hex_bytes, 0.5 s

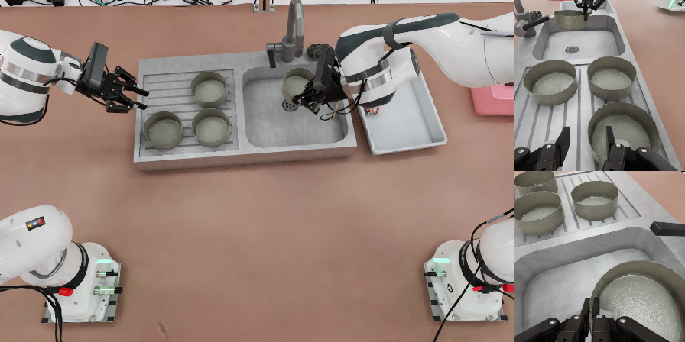R 115 902 583, -70 69 17, 23 0 97, 7. L -331 849 549, 77 63 -1, -1 0 -100, 43. Camera 1037, -1 93 36, 100 1 0

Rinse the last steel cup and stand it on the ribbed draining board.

7FF7FF7FE800800800FFF7FF7FA804800800800863
